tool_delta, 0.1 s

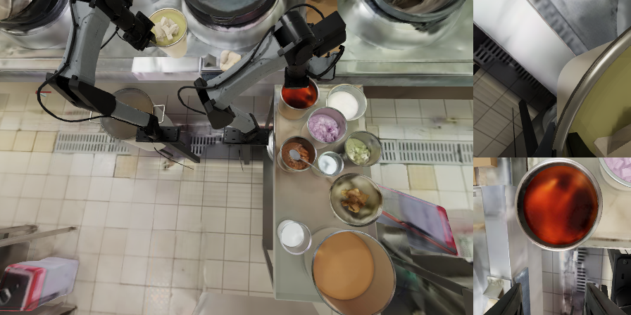R 162 562 367, 24 93 28, -4 30 -95, 44. L -345 595 551, 10 95 30, 67 -29 69, 6. Camera 870, -6 98 19, 100 6 0

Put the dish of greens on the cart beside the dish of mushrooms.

R450454511504491471501 L433525505500490530494
